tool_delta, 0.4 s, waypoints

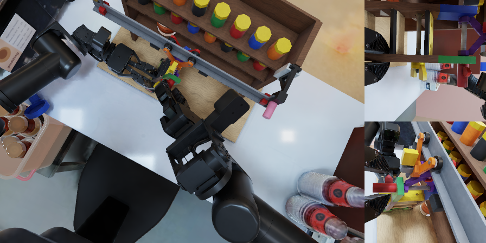R 18 574 129, -22 67 71, 70 62 -37, 34. L -12 726 184, 86 16 -48, -48 0 -87, 12. Camera 840, 9 99 9, 100 -9 0

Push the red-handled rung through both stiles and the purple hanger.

R491509501527504519501 L500500499500500500488
